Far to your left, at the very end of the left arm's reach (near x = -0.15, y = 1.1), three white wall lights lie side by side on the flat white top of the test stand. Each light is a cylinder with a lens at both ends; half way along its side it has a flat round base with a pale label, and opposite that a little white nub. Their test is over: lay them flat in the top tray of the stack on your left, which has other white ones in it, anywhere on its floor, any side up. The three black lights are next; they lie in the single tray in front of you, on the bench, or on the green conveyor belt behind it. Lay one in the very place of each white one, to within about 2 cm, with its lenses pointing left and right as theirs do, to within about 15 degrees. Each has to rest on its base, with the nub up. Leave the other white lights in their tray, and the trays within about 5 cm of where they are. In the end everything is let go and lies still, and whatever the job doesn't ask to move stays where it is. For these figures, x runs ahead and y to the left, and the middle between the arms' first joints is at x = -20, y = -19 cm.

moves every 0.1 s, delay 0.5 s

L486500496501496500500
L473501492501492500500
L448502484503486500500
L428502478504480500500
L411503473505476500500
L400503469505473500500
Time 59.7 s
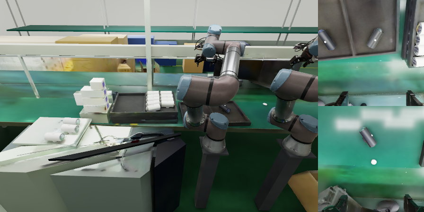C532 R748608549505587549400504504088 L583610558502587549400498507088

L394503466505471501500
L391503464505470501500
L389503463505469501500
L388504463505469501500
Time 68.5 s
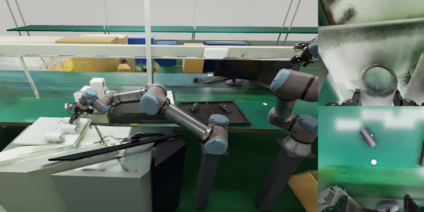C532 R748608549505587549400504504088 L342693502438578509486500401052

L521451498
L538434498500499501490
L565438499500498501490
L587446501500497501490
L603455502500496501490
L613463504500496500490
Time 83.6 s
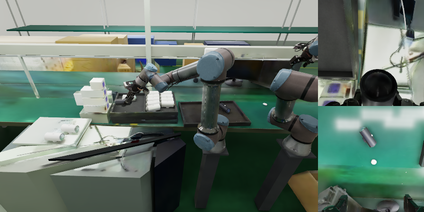C532 R748608549505587549400504504088 L436658508438578497506500400049

L383526490499507500490
L384528491500507500490
L384529492500507500490
L385532493500507500490
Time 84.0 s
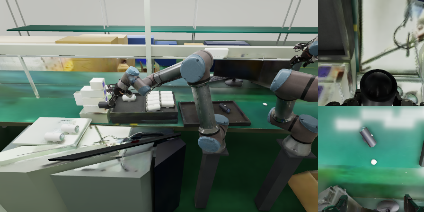C532 R748608549505587549400504504088 L408661505438578500500501400049

L386534494500507500490
L403549495500505500490
L420562496500504500490
L447565496
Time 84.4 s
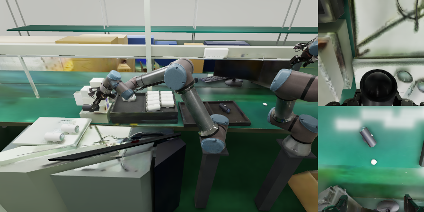C532 R748608549505587549400504504088 L380667504438578504494500400049

L467564497
L483550498
L491536498
L496525499
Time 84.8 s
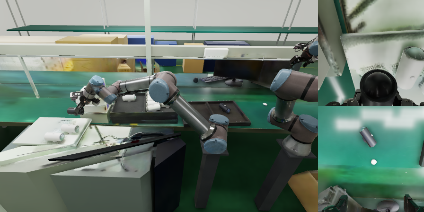C532 R748608549505587549400504504088 L353674503438578507489500401049

L498518499
L499513499
L499509499
L500506499
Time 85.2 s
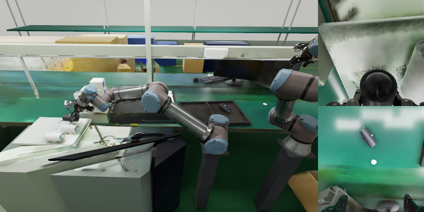C532 R748608549505587549400504504088 L343688502438578508487500401049

L500505498
L500504498
L500504498
L500504498
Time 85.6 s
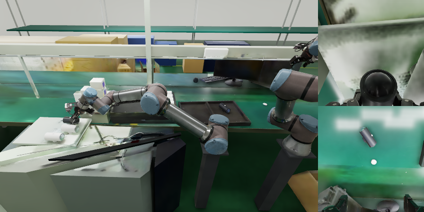C532 R748608549505587549400504504088 L342693502438578508487500401049

L500503499
hold
hold
hold
hold
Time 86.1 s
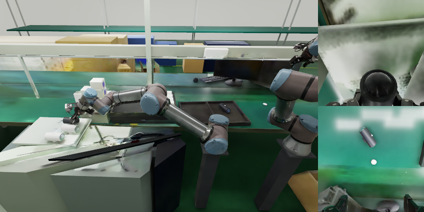C532 R748608549505587549400504504088 L342694502438578508487500401049

hold
L500499501500500500514
L500499500500500500511
L500499500500500500511
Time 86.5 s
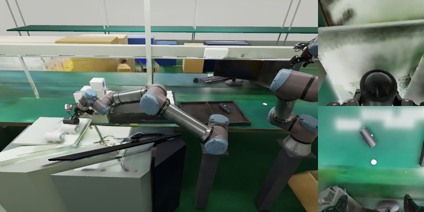C532 R748608549505587549400504504088 L342694502438578508487500401049

L500499500500500500511
L500499501500500500507
hold
hold
hold
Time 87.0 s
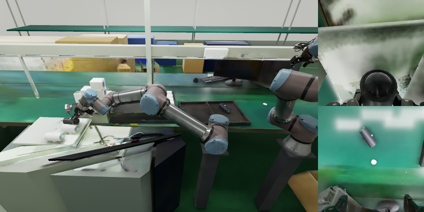C532 R748608549505587549400504504088 L342694502438578508487500401051

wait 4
L502488499
L503476499
L507457489
L511443480500500498500
L515449460499500496500
L517460442499500494500
L516474441499501494500
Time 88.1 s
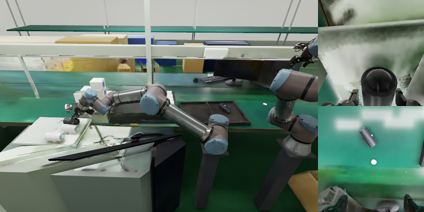C532 R748608549505587549400504504088 L342694502438578508487500401060

L514485444499501494500
L510492460499501496500
L507496474
L504498486
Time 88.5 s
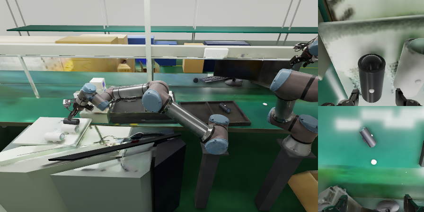C532 R748608549505587549400504504088 L344682498439579508487500401060

L502499493
L501500496
L501500497
hold
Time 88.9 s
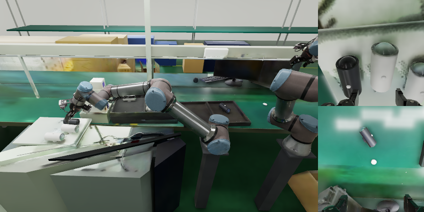C532 R748608549505587549400504504088 L347677485443582508487500401060

hold
hold
hold
hold
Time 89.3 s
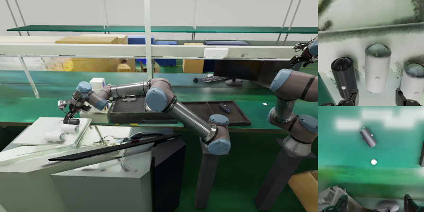C532 R748608549505587549400504504088 L348677483443582508486500401060

hold
L495514501
L491529501
L490544501501501500500
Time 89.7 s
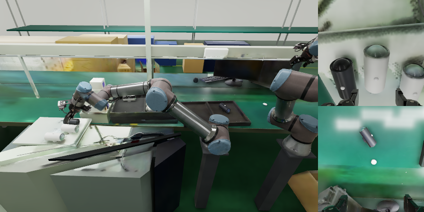C532 R748608549505587549400504504088 L348677482443582508486500401060

L490556501
L493550501
L496541501
L498530500
L499523500
L500516500500500499460
L500510500500500499460
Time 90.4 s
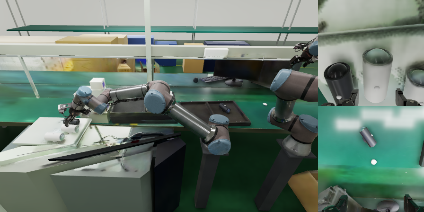C532 R748608549505587549400504504088 L346685482443582508486500401060

L500506500500500500460
L500503500
L500502500500500500460
L500501500500500500460
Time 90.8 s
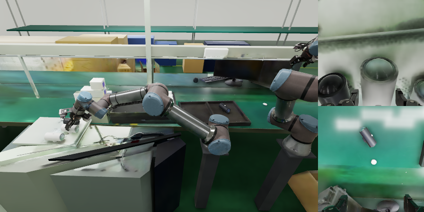C532 R748608549505587549400504504088 L345692483443582509485501401060

L500500500500500499460
L500499500
hold
hold
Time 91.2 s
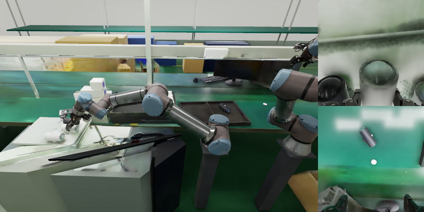C532 R748608549505587549400504504088 L345694483443582509485501401052

hold
hold
hold
hold
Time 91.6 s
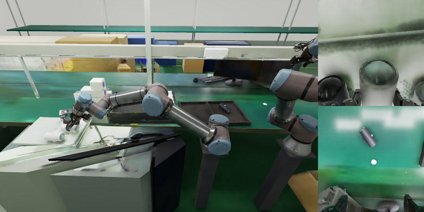C532 R748608549505587549400504504088 L345694483444582509485501401052

hold
hold
L500502500
L502487499
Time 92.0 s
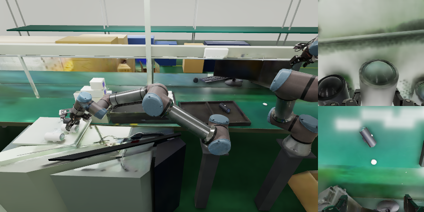C532 R748608549505587549400504504088 L345693483444582509485501401052

L504472499
L518450503500499500490
L531429508
L555430518500497501490
L575436528499496501490
L590447535499495501490
L600455540500495501490
L605464544500495501490
L608470546500495500490
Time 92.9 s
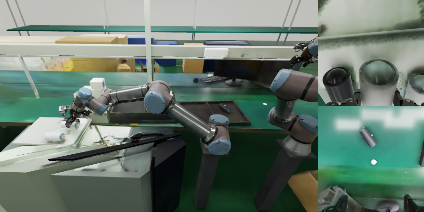C532 R748608549505587549400504504088 L349684483444583509486501401052

L609476548500495500490
L609480550500495500490
L606484555500495501490
L603488561500495501490
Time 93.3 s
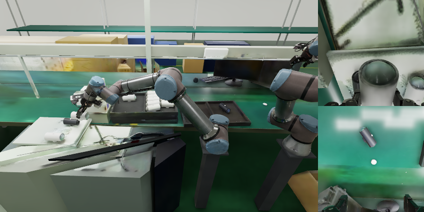C532 R748608549505587549400504504088 L368671491444582506490500401052

L596493570500496501490
L589497578500496501490
L577502588500496501490
L568507596500496500490
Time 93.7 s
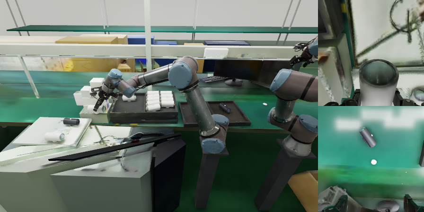C532 R748608549505587549400504504088 L394665503444583504494500400052

L554512603500496500490
L544517607500496500490
L530535594500496500490
L518553580500497500490
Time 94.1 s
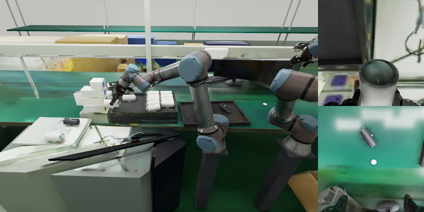C532 R748608549505587549400504504088 L417663519443582501498500400052

L510559555
L504559534
L502546519
L501533509
